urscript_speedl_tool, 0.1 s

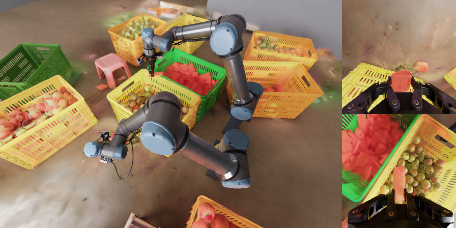R -137 758 951, 0 100 0, -8 0 -100, 29. L -343 976 466, 14 87 48, -96 1 27, 61. Camera 1191, 0 80 60, 100 0 0

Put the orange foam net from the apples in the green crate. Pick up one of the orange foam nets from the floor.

speedl(in_tool([0.133, -0.242, -0.015, 0.02, -0.07, 0.28]), a=5) # right
rq_move(255) # right
speedl(in_tool([-0.093, -0.028, -0.138, -0.02, -0.11, -0.26]), a=5) # left
rq_move(195) # left
